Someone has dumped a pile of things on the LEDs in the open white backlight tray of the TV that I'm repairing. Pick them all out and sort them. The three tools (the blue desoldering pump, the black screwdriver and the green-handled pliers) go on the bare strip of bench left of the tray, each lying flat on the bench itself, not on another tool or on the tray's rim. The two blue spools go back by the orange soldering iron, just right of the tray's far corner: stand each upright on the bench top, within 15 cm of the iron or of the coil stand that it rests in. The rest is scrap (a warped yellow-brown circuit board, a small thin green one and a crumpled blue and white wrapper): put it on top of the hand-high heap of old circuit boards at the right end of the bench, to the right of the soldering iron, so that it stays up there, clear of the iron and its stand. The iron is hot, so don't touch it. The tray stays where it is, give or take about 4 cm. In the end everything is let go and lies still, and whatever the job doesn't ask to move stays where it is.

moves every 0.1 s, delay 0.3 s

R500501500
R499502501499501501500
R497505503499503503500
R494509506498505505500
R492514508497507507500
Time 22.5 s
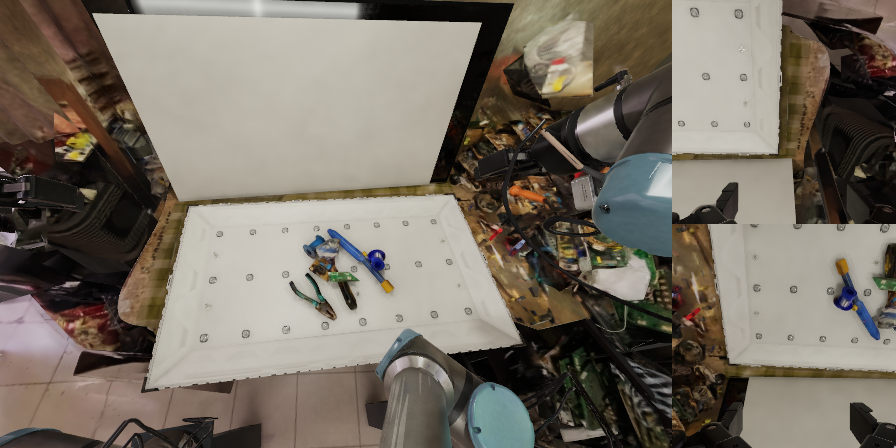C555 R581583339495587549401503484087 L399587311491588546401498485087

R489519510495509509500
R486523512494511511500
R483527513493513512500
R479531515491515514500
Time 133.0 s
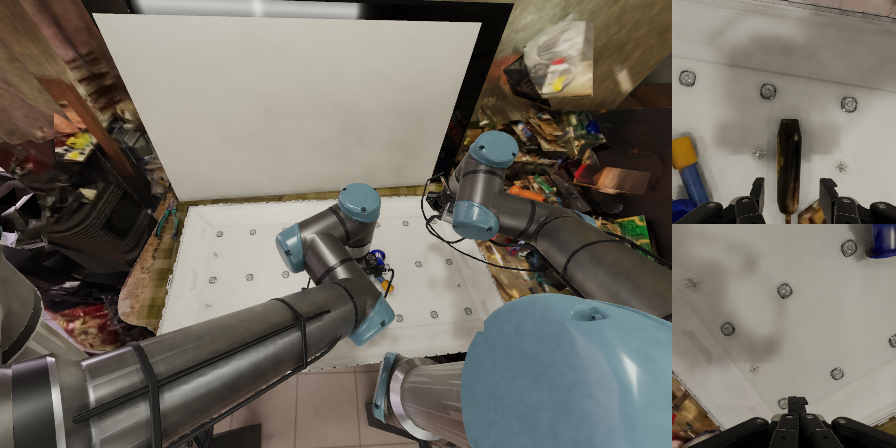C555 R587651364511597523410500544000 L519668318502600494404500472049

L501506500
L501512500
L500515500
L499520499
L499522499
L499522499
L499523499
L499524499
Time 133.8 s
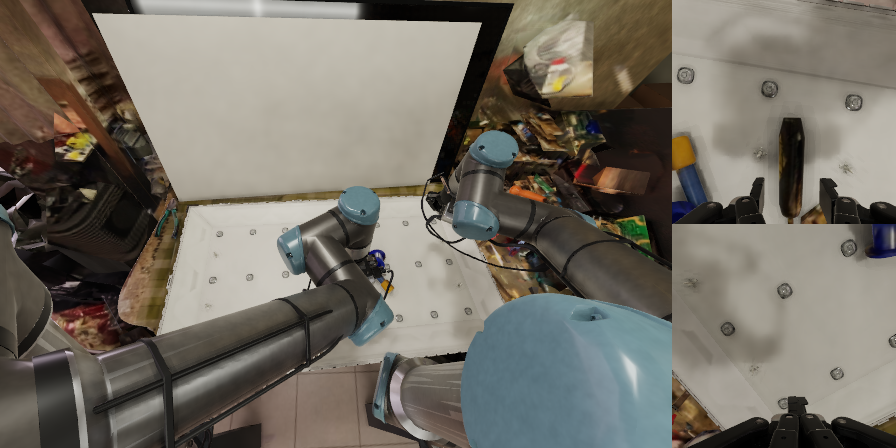C555 R587651364511597523410500544000 L519671319502600495404500472049

L499523499
L499522499
L498522498
L498521498
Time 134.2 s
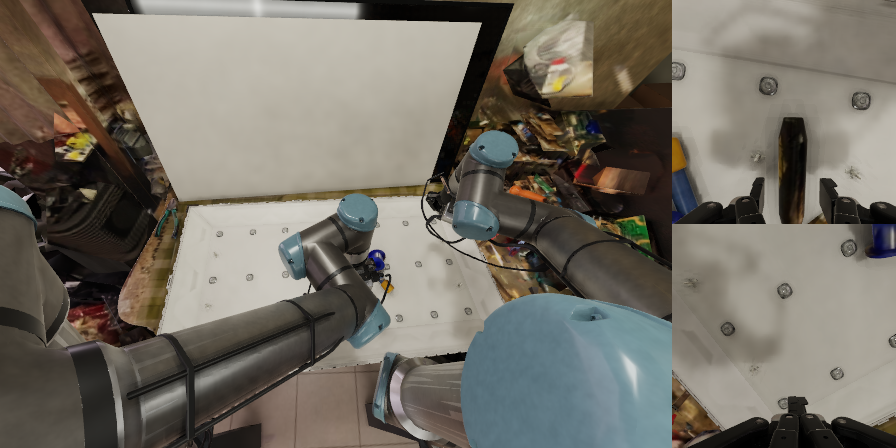C555 R587651364511597523410500544000 L519676319502600495404500472049

L498521498
L499516499
L499512499
L499507499500500501460
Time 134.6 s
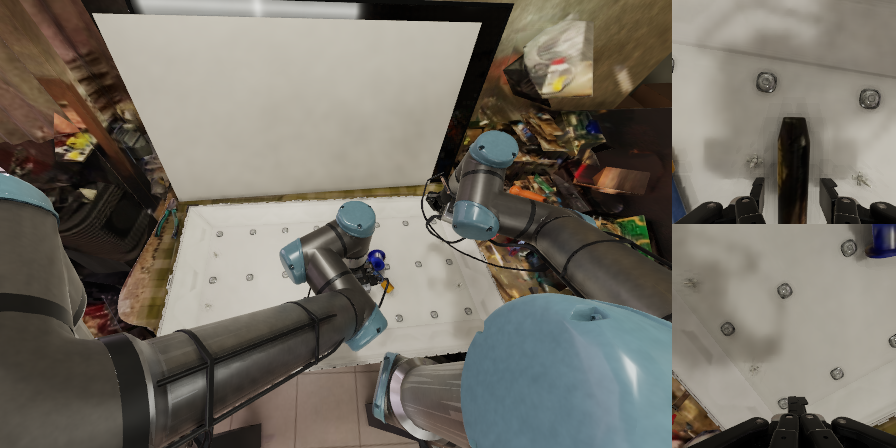C555 R587651364511597523410500544000 L519681319502600495404500472049

L499504499500500501460
L499503499500500501460
L499502499
L499501499500500500467
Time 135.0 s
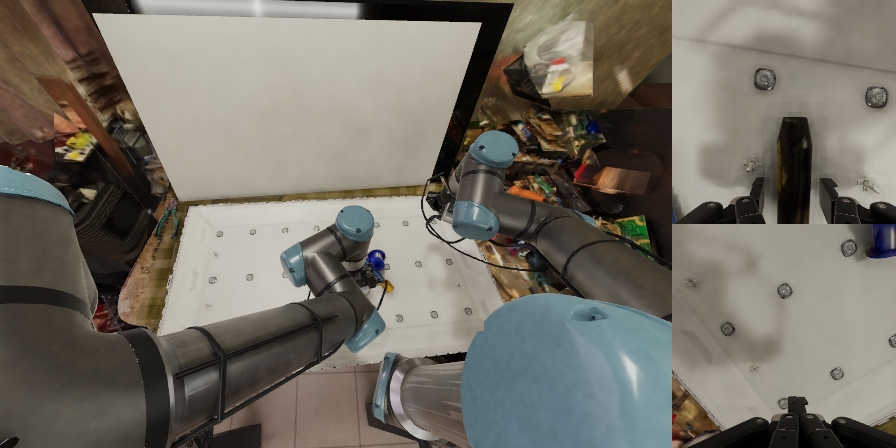C555 R587651364511597523410500544000 L519684319502600495404500472048

L499501499500500500472
L499501499500500500472
L499501499500500500472
hold
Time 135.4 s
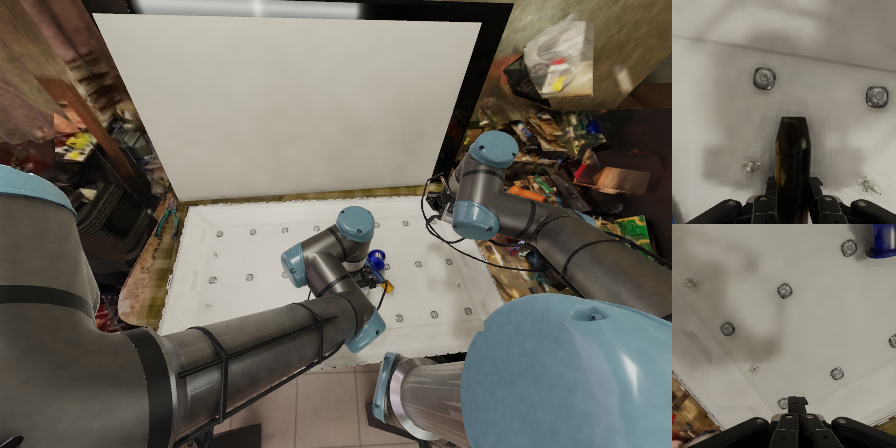C555 R587651364511597523410500544000 L519685319502600495404500472028

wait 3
L499495499
L499489499
L499485499
L500479499
L501476500
L501474500
L501478500
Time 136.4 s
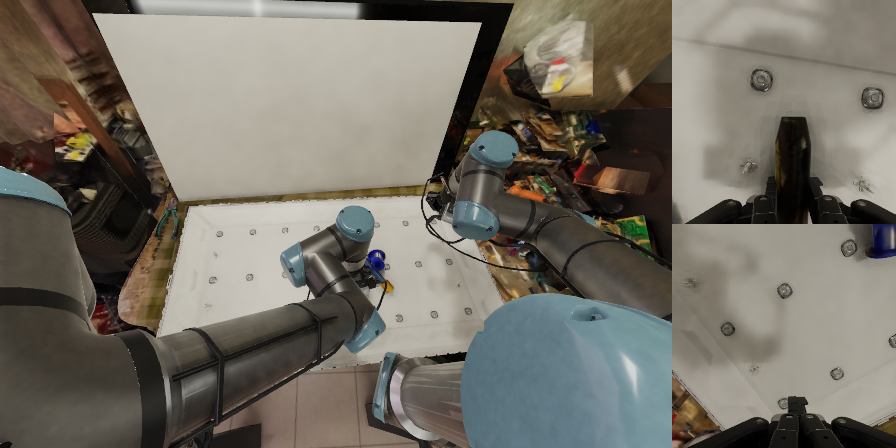C555 R587651364511597523410500544000 L519684318501600494404499472027

L501477501
L501477501
L501475501
L501474501
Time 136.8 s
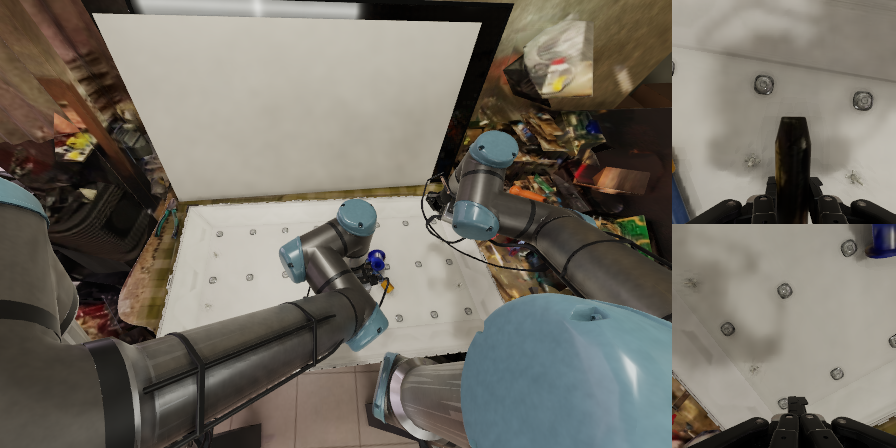C555 R587651364511597523410500544000 L519678318501600494404500472027

L501473500
L501473500
L501475500
L501475500
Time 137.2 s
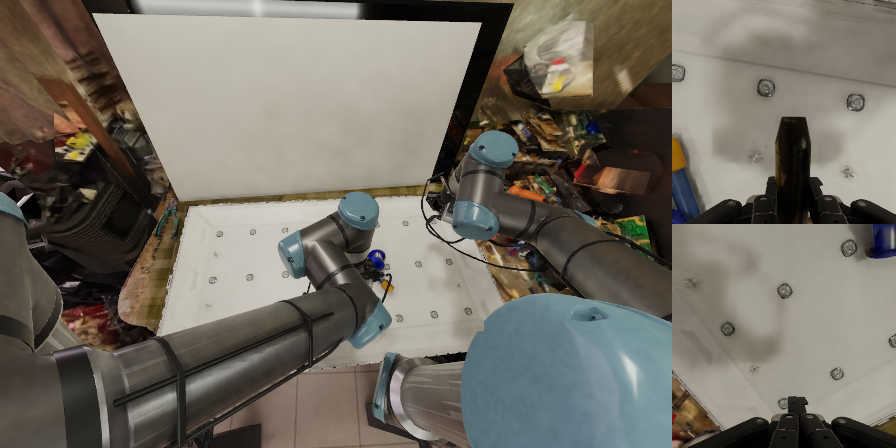C555 R587651364511597523410500544000 L519673318501600494404500472027

L501475500
L501474500
L500477500
L500483501
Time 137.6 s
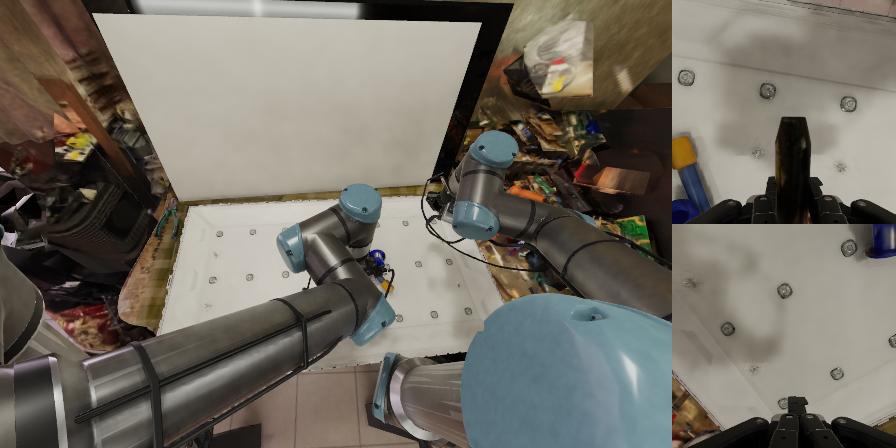C555 R587651364511597523410500544000 L519668318501600494404500472027

L500488501
L501492501
L501495501
L500496500
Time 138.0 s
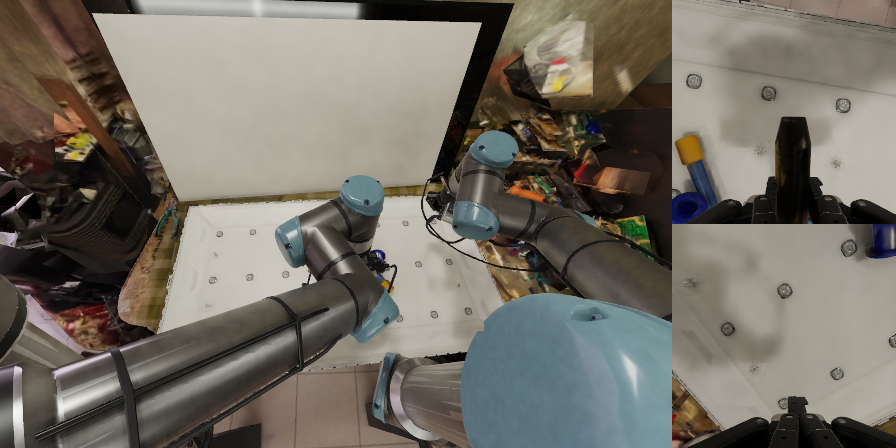C555 R587651364511597523410500544000 L519663318501600494404500472027

L500497500
L500497500
hold
hold
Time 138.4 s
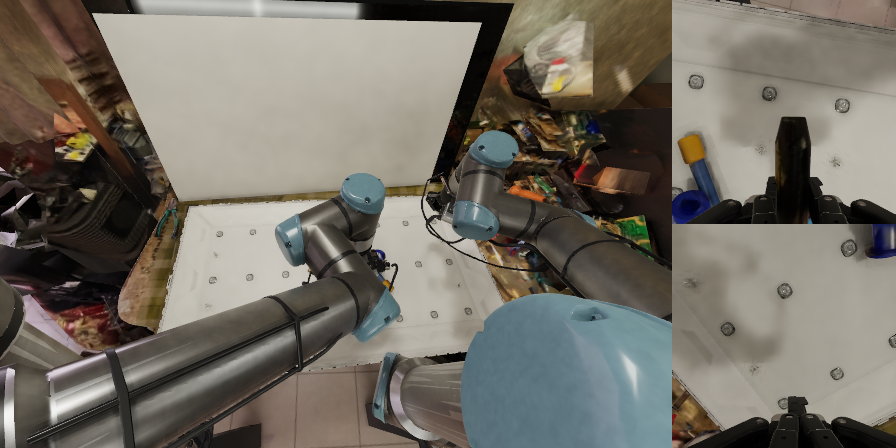C555 R587651364511597523410500544000 L519662318501600495404500472027

hold
hold
L497501503
L486502510
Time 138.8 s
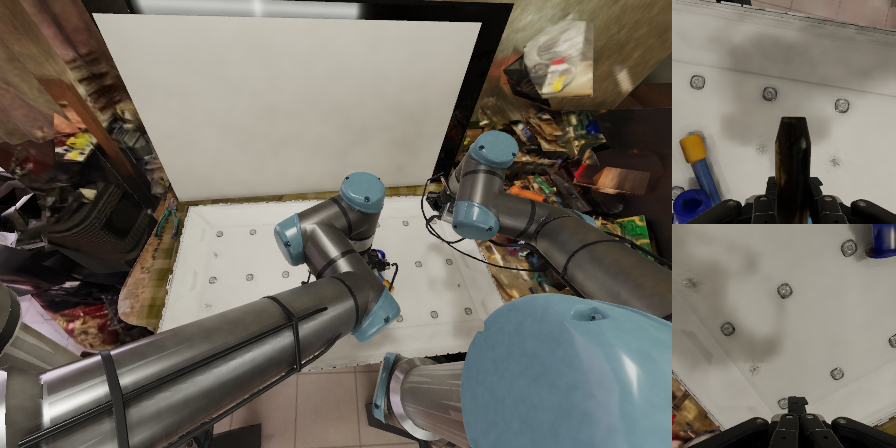C555 R587651364511597523410500544000 L519661318501600495404500472027

L470503520500501500490
L449504531500502500490
L425506541501503499490
L402508548501504499490
L381509551502505499490
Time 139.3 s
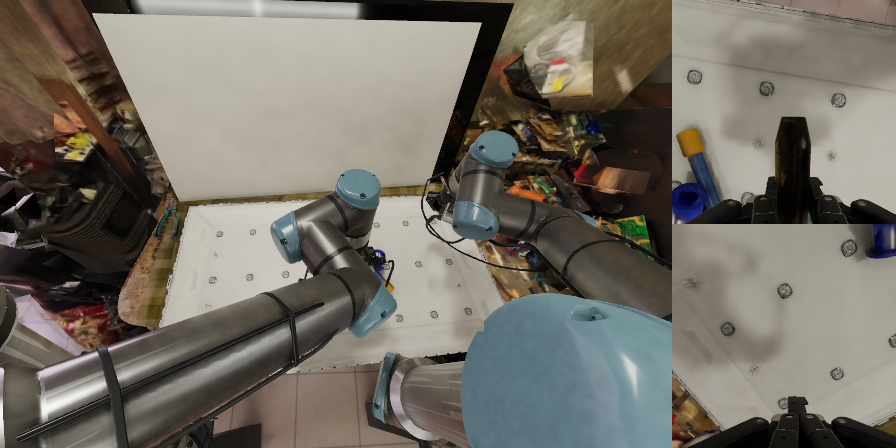C555 R587651364511597523410500544000 L516661321502600495404500473028

L403507539501504500490
L389508536502504500490
L375509530502504500490
L398508522501503500490
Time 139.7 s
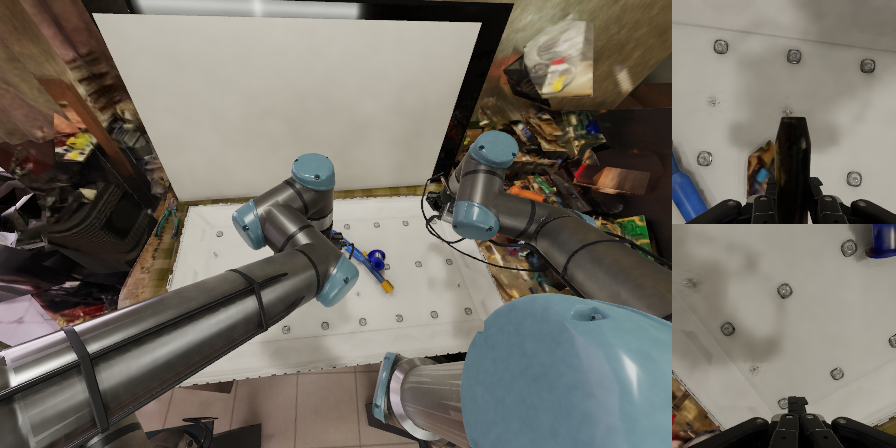C555 R587651364511597523410500544000 L495662332502600496403501476028

L381509517502504500490
L368510508502505500490
L392508504501504500490
L378509495501505501490
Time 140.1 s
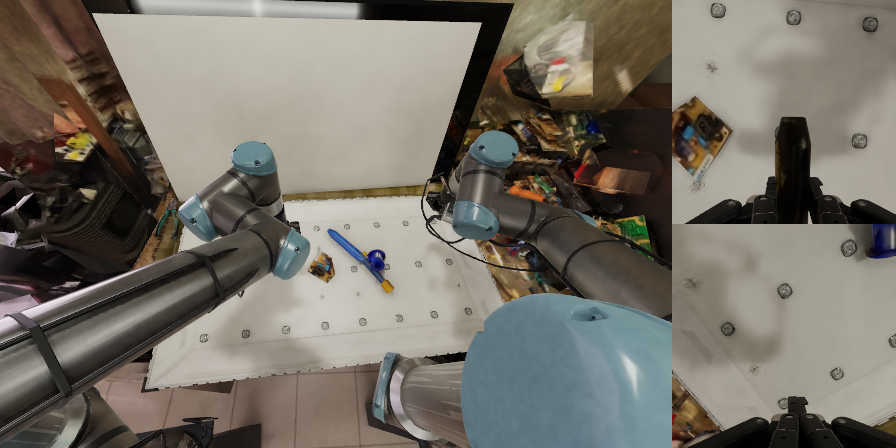C555 R587651364511597523410500544000 L468664339502600497402502479028

L370510485501505501490
L396508485501504501490
L387509475501504501490
L385509466501504501490
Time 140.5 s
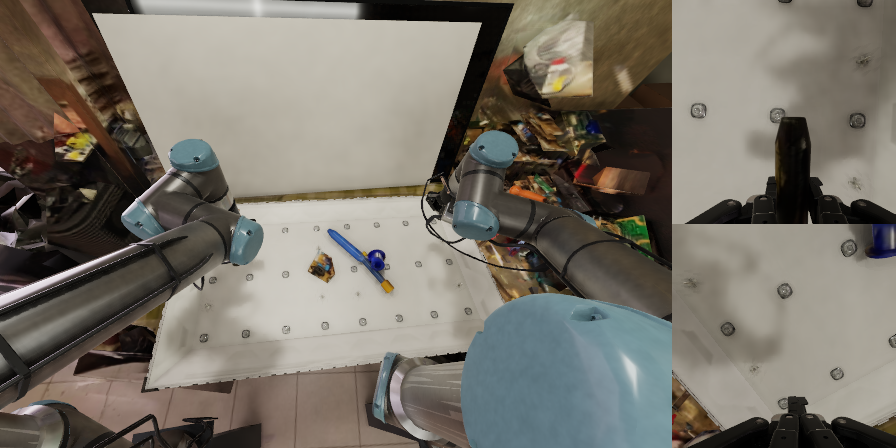C555 R587651364511597523410500544000 L440666341502600498402502482028

L380510456501505501490
L407508463501504501490
L412508458500504501490
L421508457500503501490
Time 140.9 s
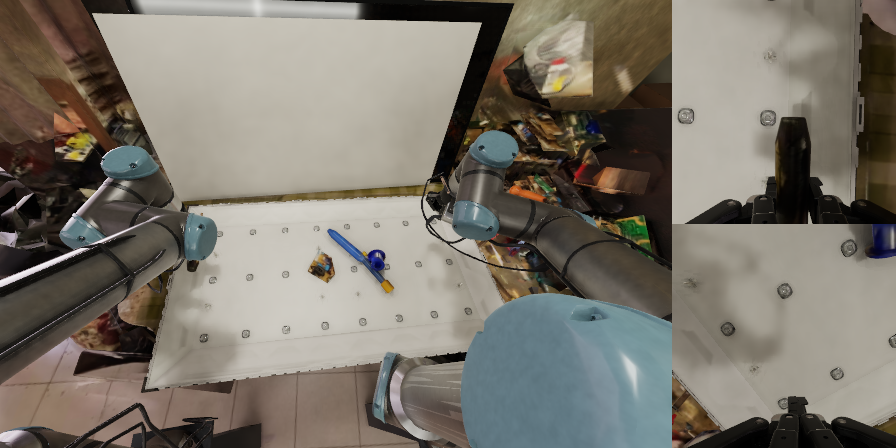C555 R587651364511597523410500544000 L412668335502600499401502486028

L427508455500503501490
L437507458500503501490
L453505466
L469504477
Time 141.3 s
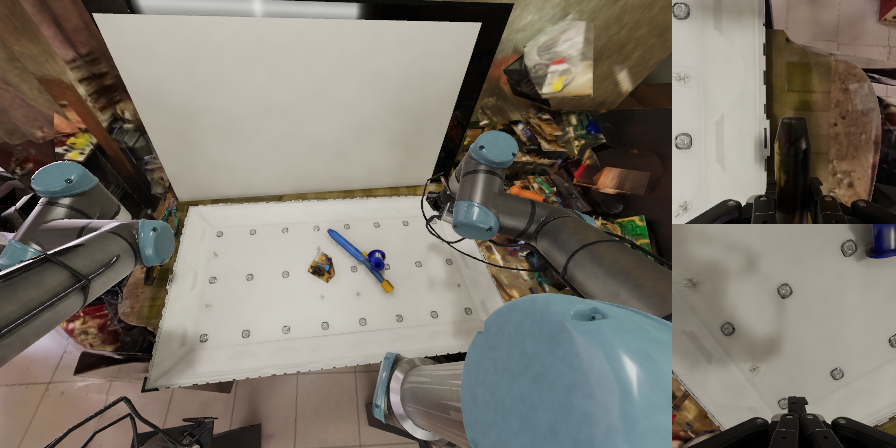C555 R587651364511597523410500544000 L389669325501600500401501489028

L482503486
L491502492
L496502496
L498502498
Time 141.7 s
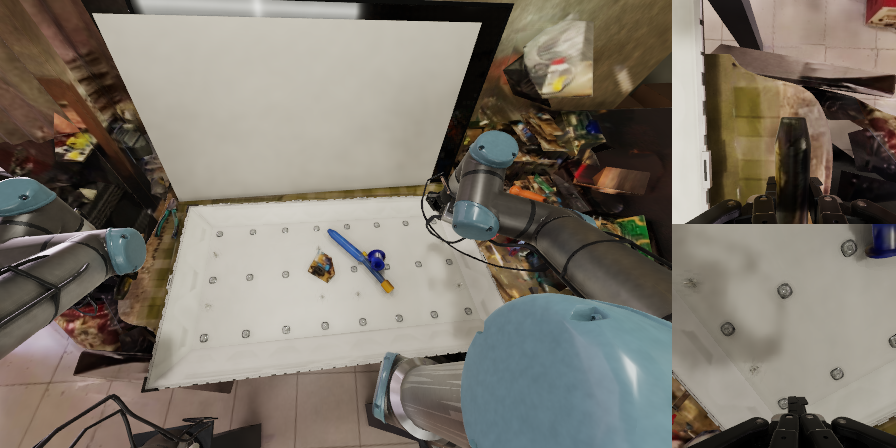C555 R587651364511597523410500544000 L377670317500600500400500491028

L499501499
L500501499
hold
hold
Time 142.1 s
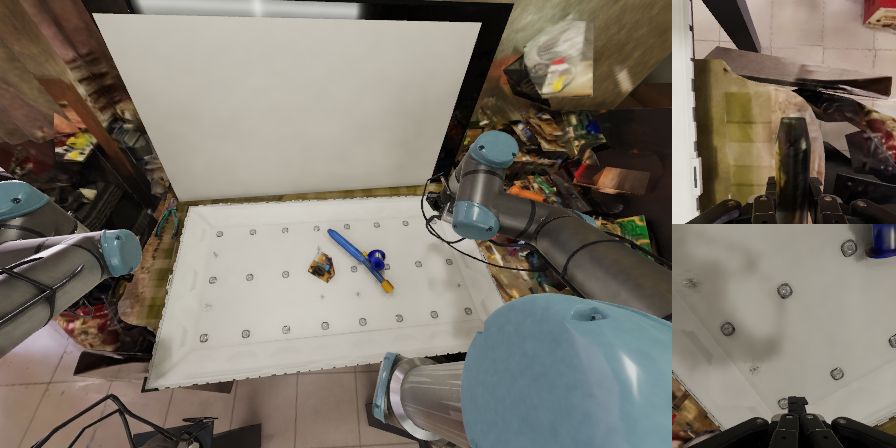C555 R587651364511597523410500544000 L375671316500600500400500492028

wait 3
L501506501
L501512501
L500513500
L500517500
L500519500
L500517500
L500519500
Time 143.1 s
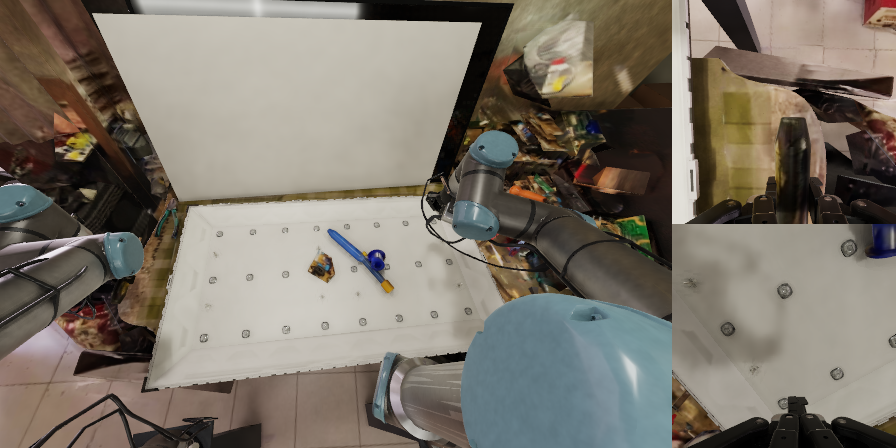C555 R587651364511597523410500544000 L375673316500600500400500492028

L500520500
L500517500
L500516500
L500515500
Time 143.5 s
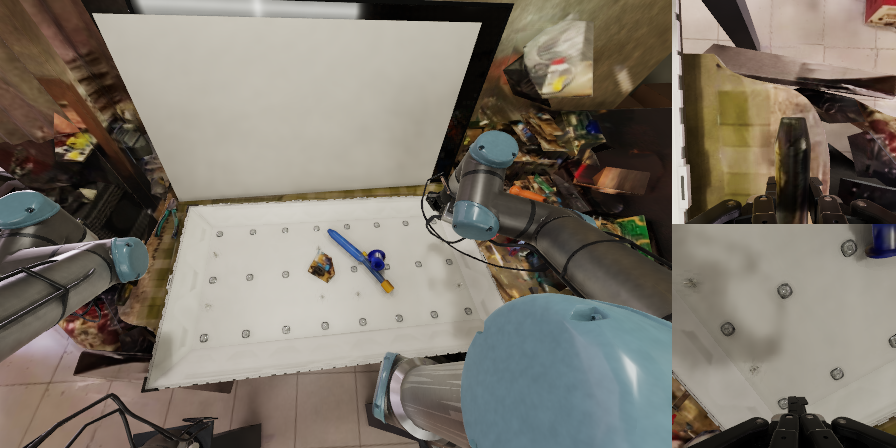C555 R587651364511597523410500544000 L375677316500600500400500492028

L500515500
L500515500
L500512500500500500514
L500508500500500500509
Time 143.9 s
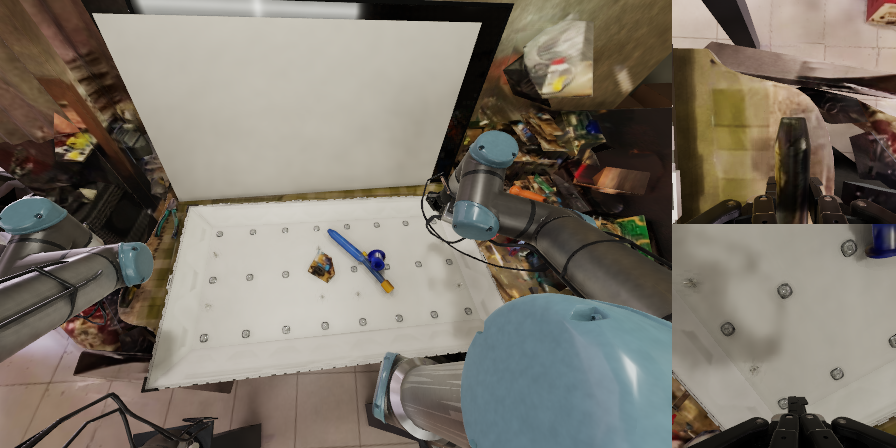C555 R587651364511597523410500544000 L375681316500600500400500492028

L500505500500500500509
L500502500500500500509
L499501499
hold
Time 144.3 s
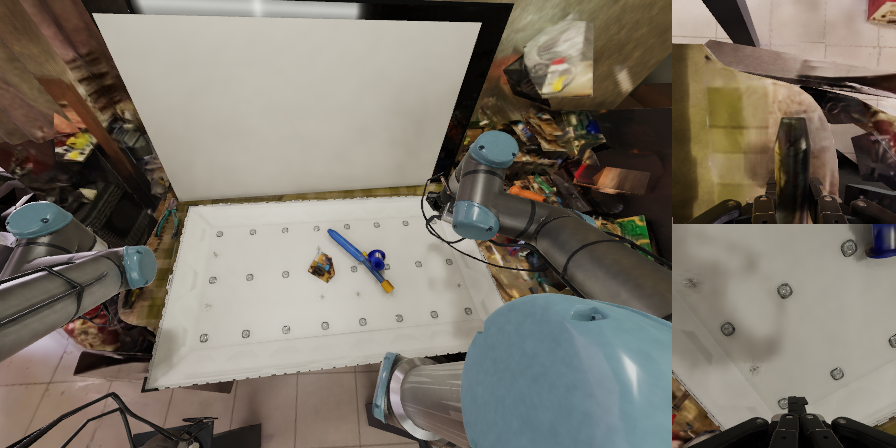C555 R587651364511597523410500544000 L375684316500600500400500492030

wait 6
L501494501
L501488501
L501482501
L500477502
L500475502
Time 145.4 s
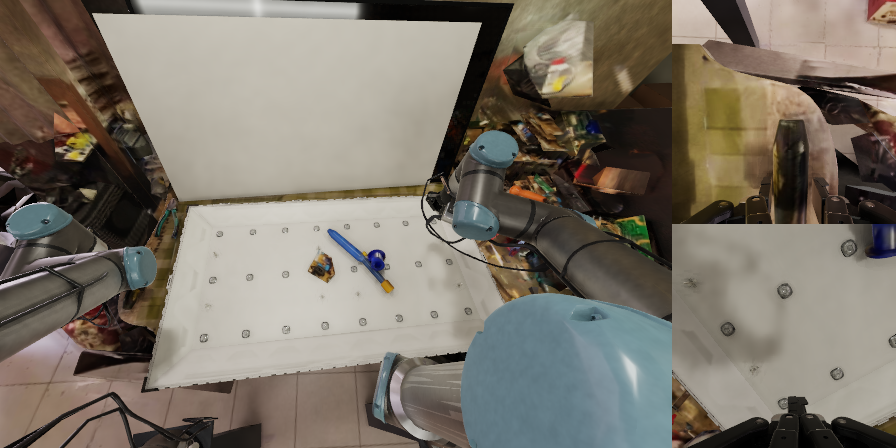C555 R587651364511597523410500544000 L375684315500600500400500492037

L500474502
L500474501
L500475501
L500475501501500500511
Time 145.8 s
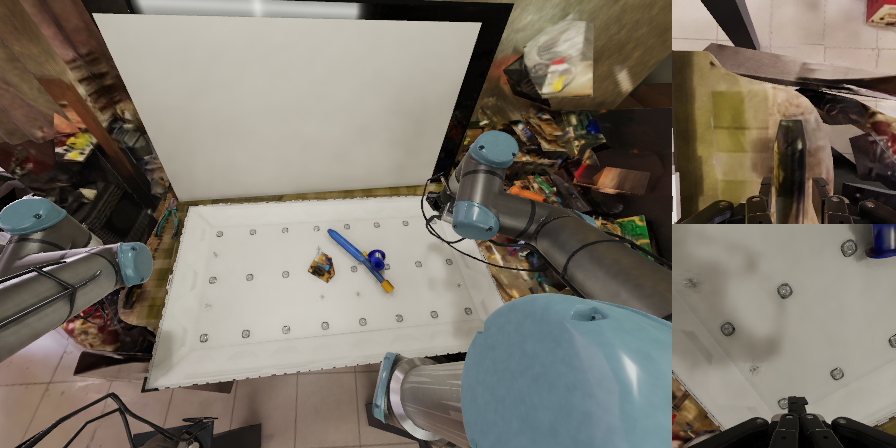C555 R587651364511597523410500544000 L375680315500600499400500492037

L500475501501500500511
L500479502500500500511
L501484502500500500511
L501489502
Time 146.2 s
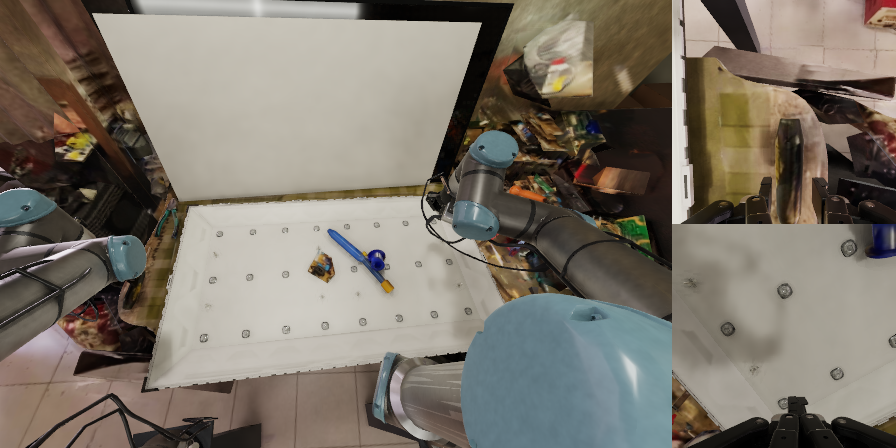C555 R587651364511597523410500544000 L375674315500600500400500492037

L501493502
L501496501
L500497501
L500498501
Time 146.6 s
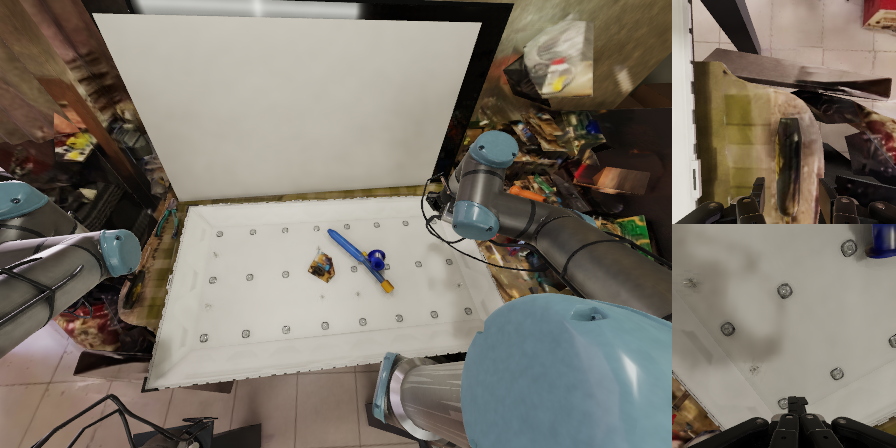C555 R587651364511597523410500544000 L375670315500600499400500492047

hold
hold
hold
hold
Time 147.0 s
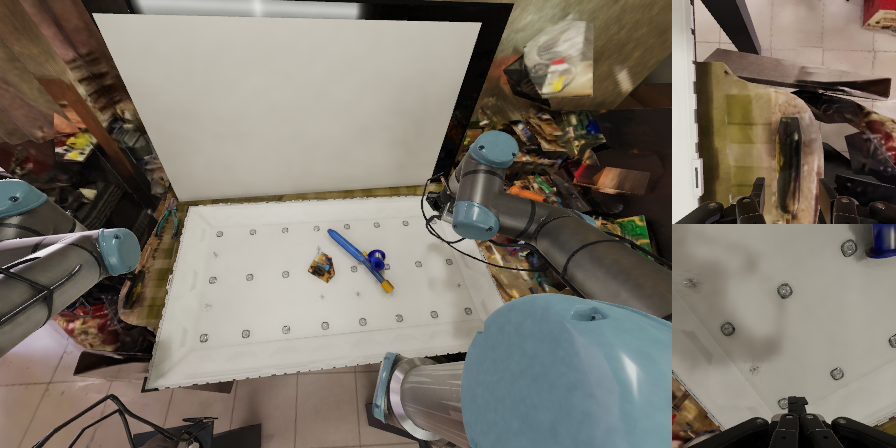C555 R587651364511597523410500544000 L375670315500600499400500492048

hold
R493501500
R473505501499499502500
R443510500497498503500
R410517496496497505500
R378523488494496506500
R397519487495497504500
R382523476494496504500
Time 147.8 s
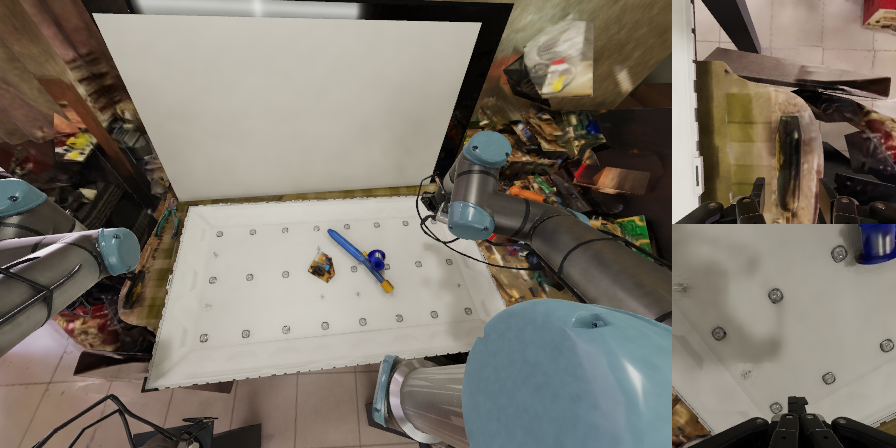C555 R581652364510597523410499543000 L375669316500600500400500492048

R371525463493496503500
R396521467494497503500
R387523454493497502500
R387523444493496501500
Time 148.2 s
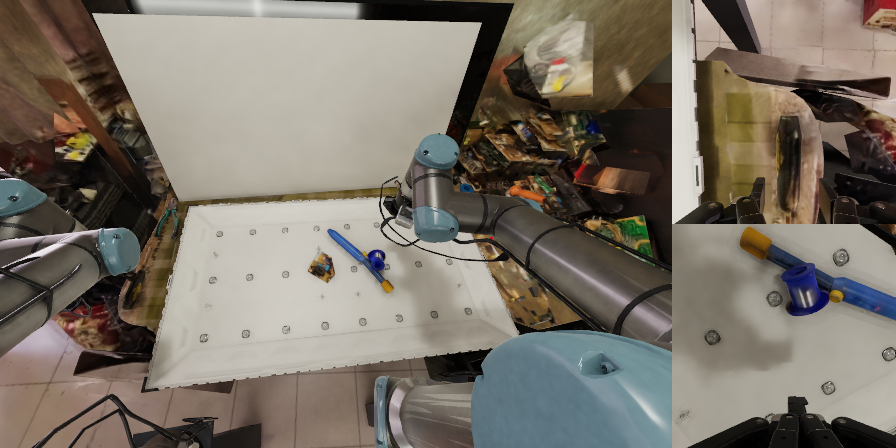C555 R554657361505598519409497540000 L375669316500600500400500492048

R412518453494497500500
R414519447494497500500
R426517449495497499500
R440514456496498499500
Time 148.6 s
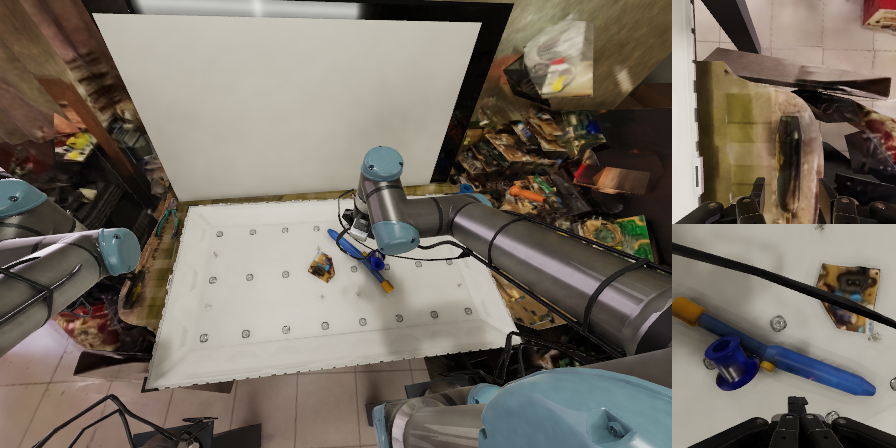C555 R527663351503599513407497538000 L375670315500600500400500492048

R458510468
R474506480
R486503489
R493502494
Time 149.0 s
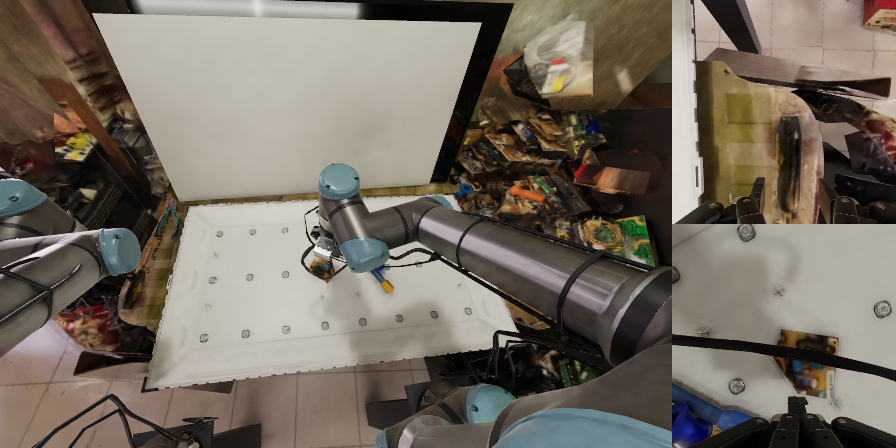C555 R508667339503600509407499536000 L375670315500600500400500492048

R497501497
R499501499
hold
hold
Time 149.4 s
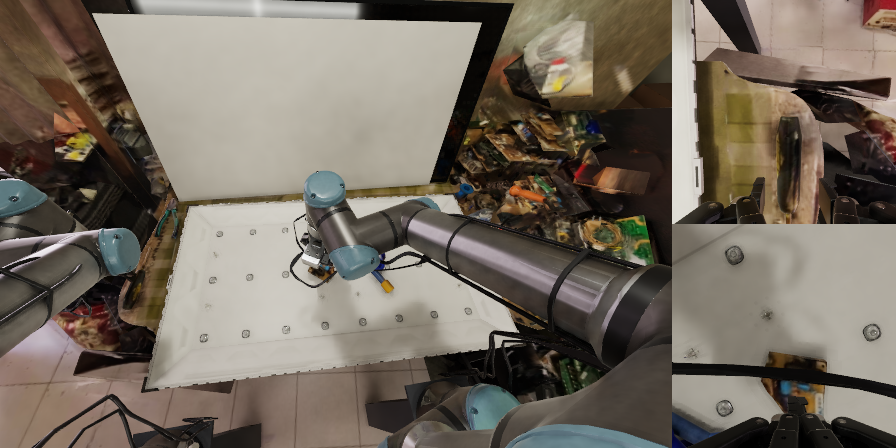C555 R504668335503600508406500535000 L375670315500600500400500492048

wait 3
R500505500500500500540
R500510500500500500540
R500515500500500500540
R500519499500500500540
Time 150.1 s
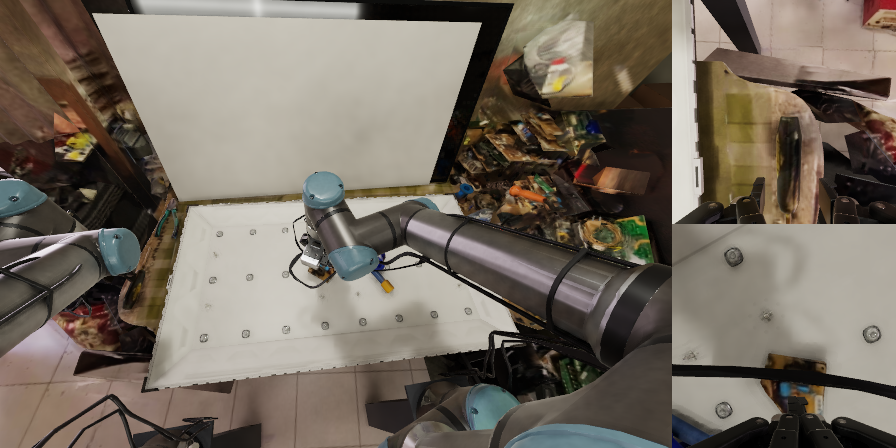C555 R504668335503600508406500535000 L375670315500600500400500492048

R500521499500500500540
R500522499500500500540
R500521499500500500540
R501521499500500500540
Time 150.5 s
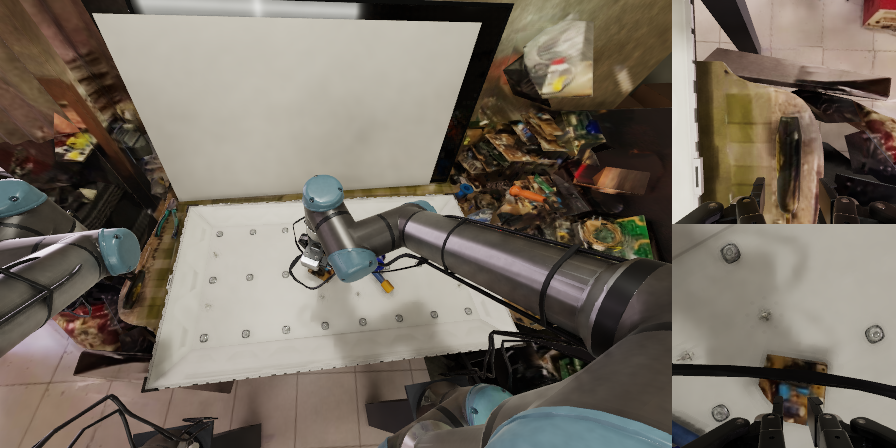C555 R503671335503600508406500535030 L375670315500600500400500492048

R501517499500500500540
R501516499500500500530
R500515499500500500517
R500514499500500500508
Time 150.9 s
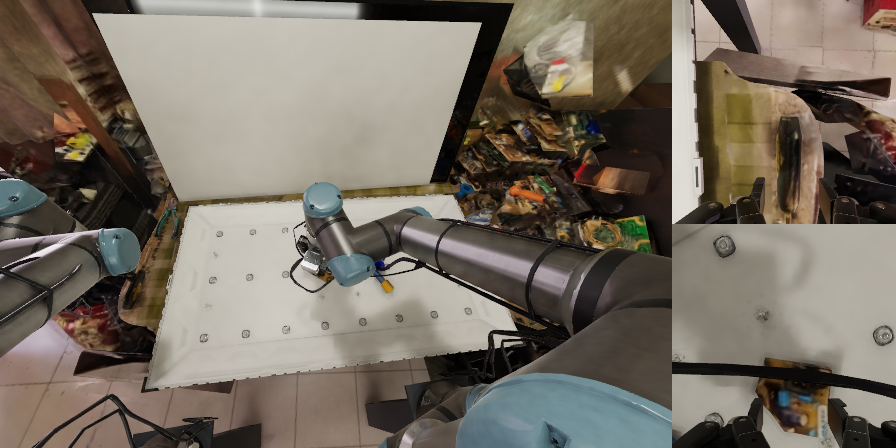C555 R503676335503600508406500535064 L375670315500600500400500492048

R500511499
R501511499
R501510499
R501510499
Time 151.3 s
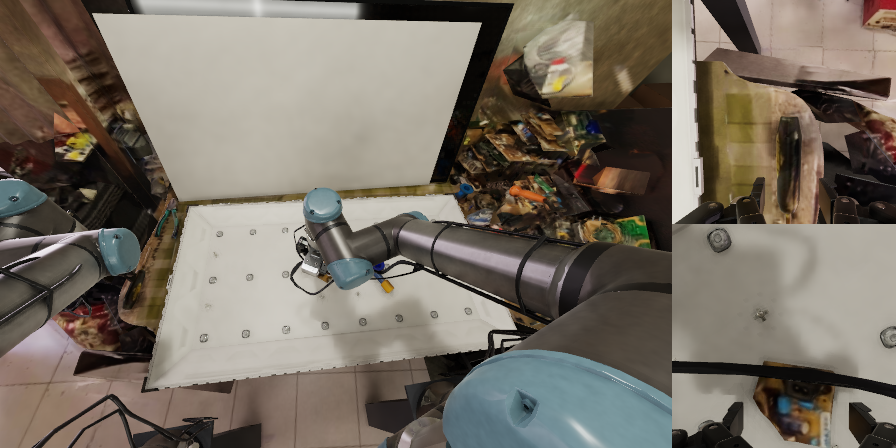C555 R503679335503600508406500535087 L375670315500600500400500492048

R501508499
R500508499
R500508499
R500507499
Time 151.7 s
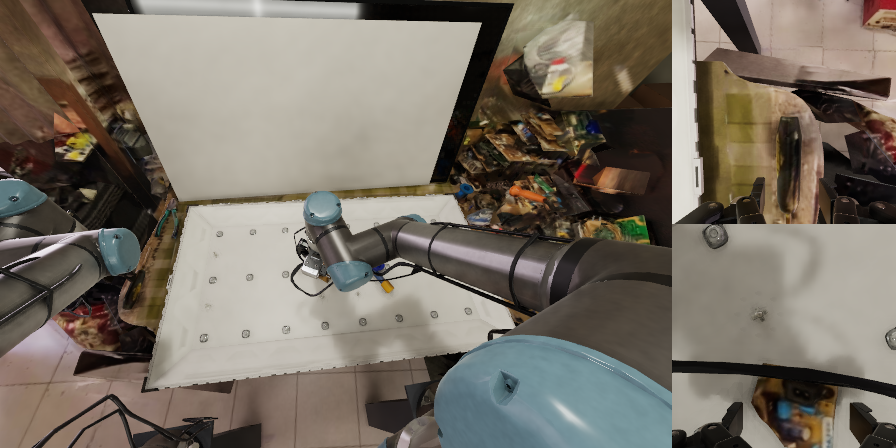C555 R503681335503600508406500535087 L375670315500600500400500492048

R500507499
R501506499
R501506499
R501506499
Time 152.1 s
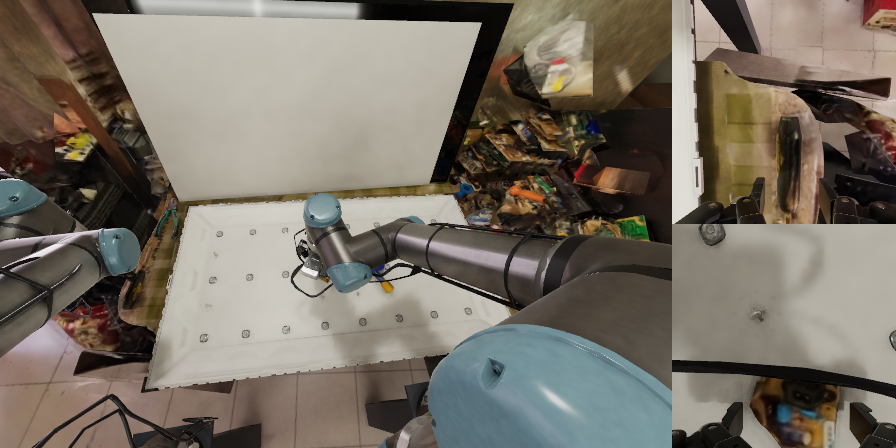C555 R503683335503600508406500535087 L375670315500600500400500492048

R501506499
R500505499
R500505499
R500505499
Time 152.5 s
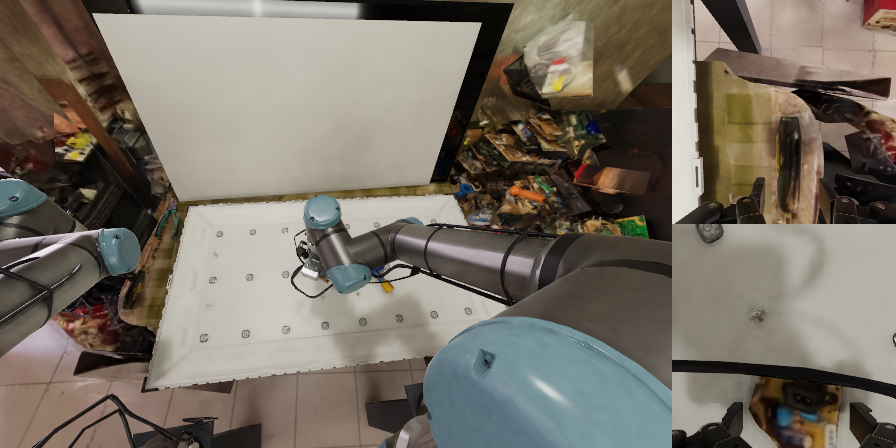C555 R503684335503600508406500535087 L375670315500600500400500492048

R501505499
R501505498
R501505498
R501505499
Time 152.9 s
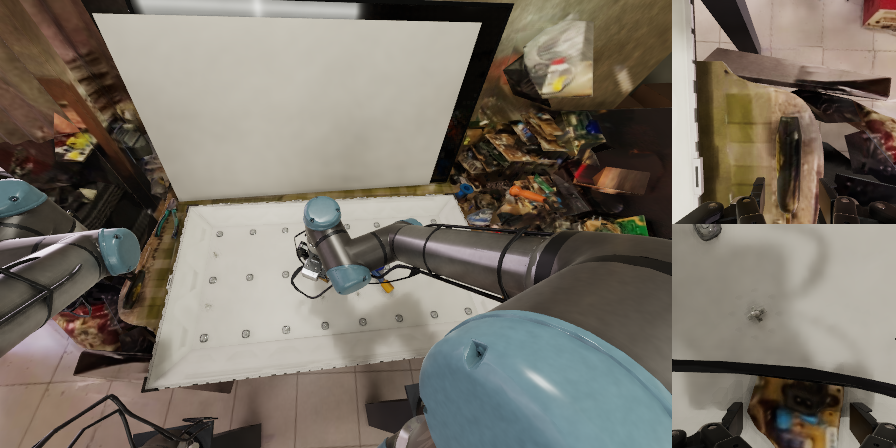C555 R503685335503600508406500535087 L375670315500600500400500492048

R500505499
R500504499
R500503499
R500502499
